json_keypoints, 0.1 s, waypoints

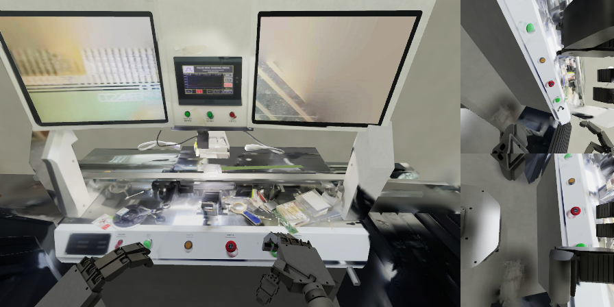R 388 -112 173, 6 43 -90, -87 46 16, 124, tips -60 -28 152, -102 -169 146, -78 -190 142, -6 -90 64. L 341 253 181, 22 -52 -82, 91 -20 37, 122, tips -61 50 146, -91 187 128, -71 215 121, -11 105 32. Base. Camera 50 1 743, 87 -1 -50, -1 -100 0
{"right": {"points": [381.0, -163.7, 280.9, 451.1, -145.7, 161.2, 325.8, -78.9, 184.3], "thumb": [-60.4, -28.2, 151.9], "index": [-102.5, -169.0, 146.1], "middle": [-78.2, -189.7, 142.4], "ring": [-5.7, -90.0, 63.7]}, "left": {"points": [314.2, 314.9, 280.1, 405.5, 238.4, 207.5, 276.9, 266.8, 154.6], "thumb": [-61.2, 50.3, 145.9], "index": [-91.5, 186.8, 127.7], "middle": [-71.0, 214.8, 121.3], "ring": [-11.0, 104.6, 32.0]}, "base": [0.0, 0.0, 0.000]}

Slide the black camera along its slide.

{"right": {"points": [380.9, -163.0, 280.7, 451.6, -145.4, 161.3, 325.7, -79.0, 183.3], "thumb": [-60.4, -28.4, 151.9], "index": [-102.9, -169.6, 146.0], "middle": [-78.7, -190.3, 142.2], "ring": [-5.6, -90.0, 63.9]}, "left": {"points": [315.0, 314.6, 278.9, 406.7, 237.6, 206.7, 276.7, 266.8, 153.2], "thumb": [-61.1, 50.2, 145.9], "index": [-91.8, 187.3, 127.6], "middle": [-71.3, 215.2, 121.1], "ring": [-11.0, 104.6, 32.2]}, "base": [19.7, -1.0, -0.001]}
